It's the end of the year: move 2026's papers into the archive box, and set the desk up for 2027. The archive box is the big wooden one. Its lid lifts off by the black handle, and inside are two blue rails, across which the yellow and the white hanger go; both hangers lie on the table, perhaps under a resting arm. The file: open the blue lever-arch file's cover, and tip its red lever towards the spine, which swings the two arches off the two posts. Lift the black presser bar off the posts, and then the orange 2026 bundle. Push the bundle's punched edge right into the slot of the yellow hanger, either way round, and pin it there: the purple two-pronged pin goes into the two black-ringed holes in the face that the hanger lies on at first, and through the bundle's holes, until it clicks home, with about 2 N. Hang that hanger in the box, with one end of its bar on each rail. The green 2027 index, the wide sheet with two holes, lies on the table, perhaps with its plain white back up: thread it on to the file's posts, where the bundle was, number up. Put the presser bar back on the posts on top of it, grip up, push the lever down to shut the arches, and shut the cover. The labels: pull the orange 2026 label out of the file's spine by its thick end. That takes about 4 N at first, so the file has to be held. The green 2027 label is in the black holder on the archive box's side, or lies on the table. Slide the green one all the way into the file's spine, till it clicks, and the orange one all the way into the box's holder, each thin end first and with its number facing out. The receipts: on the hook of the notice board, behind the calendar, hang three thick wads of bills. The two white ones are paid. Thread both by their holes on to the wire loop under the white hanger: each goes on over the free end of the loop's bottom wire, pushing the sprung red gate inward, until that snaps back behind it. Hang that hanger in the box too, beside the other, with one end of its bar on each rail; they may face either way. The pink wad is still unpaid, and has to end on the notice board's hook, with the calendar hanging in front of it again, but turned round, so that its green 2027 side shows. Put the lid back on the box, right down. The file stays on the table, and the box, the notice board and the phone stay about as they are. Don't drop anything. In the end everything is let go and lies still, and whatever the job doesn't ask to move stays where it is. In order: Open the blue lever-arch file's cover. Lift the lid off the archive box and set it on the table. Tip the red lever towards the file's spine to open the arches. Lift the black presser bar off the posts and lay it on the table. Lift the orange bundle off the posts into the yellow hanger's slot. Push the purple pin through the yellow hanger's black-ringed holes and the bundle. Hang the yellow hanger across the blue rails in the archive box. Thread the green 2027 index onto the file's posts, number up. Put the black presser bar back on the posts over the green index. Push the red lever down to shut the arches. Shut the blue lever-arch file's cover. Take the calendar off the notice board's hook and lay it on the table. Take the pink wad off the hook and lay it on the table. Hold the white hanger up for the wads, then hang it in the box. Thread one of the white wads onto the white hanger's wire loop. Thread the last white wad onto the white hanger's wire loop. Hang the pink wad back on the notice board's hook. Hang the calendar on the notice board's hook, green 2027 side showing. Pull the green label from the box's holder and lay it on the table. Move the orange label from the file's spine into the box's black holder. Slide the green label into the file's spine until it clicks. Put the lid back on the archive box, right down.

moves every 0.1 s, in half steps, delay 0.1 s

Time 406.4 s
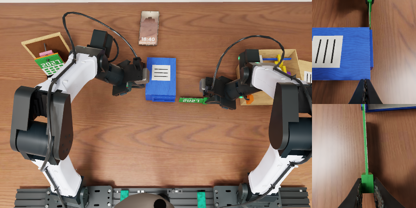C570 R542715330444583503506500600012 L489696335571570495493500400000

R492488497
R492488497
R492488499
R496490499
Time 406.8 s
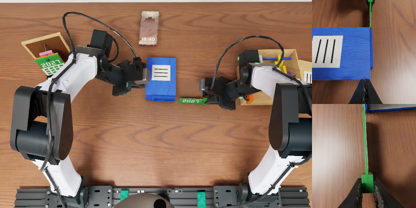C570 R541715329444583503506500600012 L489696335571570495493500400000

R498494500
hold
hold
hold
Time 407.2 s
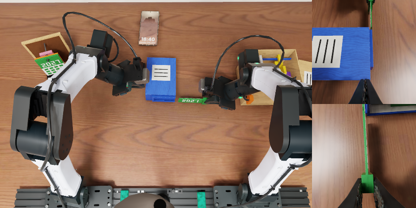C570 R541714329444583504506500600012 L489696335571570495493500400000

R495494507499498504490 L493530495496500501500
R489490514501496506490 L487554490
R487486520503496509490 L483572483491500503500
R484484526505496509490 L482586473485500504500
R487488518501496508490 L486574471485502504500
R492496511 L493564479489502502500
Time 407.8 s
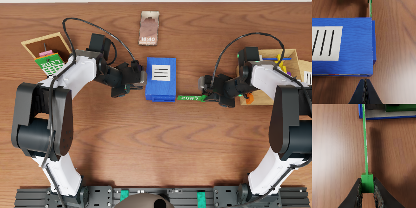C570 R540712331443582505506498600012 L487702335571570496494501400000

R497502508500498502490 L501556484494502501500
R499506506 L501558484494502501500
R499508504498500500490 L500554478489502502500
R498508498 L506544477489502502500
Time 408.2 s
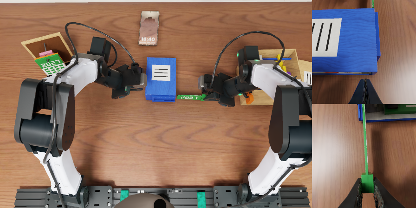C570 R540712331443582505505498600012 L487706336571570497494503400000

R497510495 L511538480492502501500
R497512493 L518534479492502501500
R497512491496500497490 L518534475489500502500
R497510493 L515536472488500502500
